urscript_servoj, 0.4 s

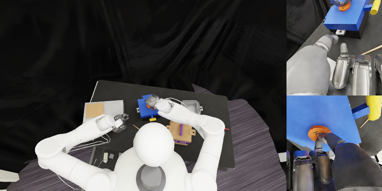R joints 86 -27 -14 82 -103 9 -12, 533 -4 132, 17 8 -98, -87 -46 -19, 0, tips -34 -96 194, -35 -100 193, -23 -72 106, -6 -78 95, 15 -80 89. L joints 111 -67 -42 117 66 -38 -16, 423 155 169, 60 -77 -24, -38 -1 -93, 15, tips -42 86 196, -40 110 196, -18 76 104, 0 81 93, 21 83 87. Camera 10 32 1243, 48 1 -88, 2 -100 0
servoj([1.5041, -0.4724, -0.2421, 1.4225, -1.7971, 0.1551, -0.2081]) # right
rq_move(255) # right
set_thumb([-0.034, -0.096, 0.194]) # right
set_index([-0.035, -0.100, 0.193]) # right
set_middle([-0.023, -0.072, 0.106]) # right
set_ring([-0.006, -0.078, 0.095]) # right
set_little([0.015, -0.080, 0.089]) # right
servoj([1.9390, -1.1669, -0.7316, 2.0369, 1.1446, -0.6583, -0.2786]) # left
rq_move(214) # left
set_thumb([-0.042, 0.086, 0.196]) # left
set_index([-0.040, 0.110, 0.196]) # left
set_middle([-0.018, 0.076, 0.104]) # left
set_ring([0.000, 0.081, 0.093]) # left
set_little([0.021, 0.083, 0.087]) # left

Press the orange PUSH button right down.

servoj([1.5579, -0.5167, -0.2099, 1.4909, -1.7540, 0.2135, -0.2140]) # right
rq_move(148) # right
set_thumb([-0.038, -0.087, 0.199]) # right
set_index([-0.037, -0.108, 0.197]) # right
servoj([1.8418, -1.0701, -0.6984, 2.0241, 1.2544, -0.5972, -0.2001]) # left
rq_move(158) # left
set_thumb([-0.046, 0.078, 0.199]) # left
set_index([-0.043, 0.120, 0.199]) # left
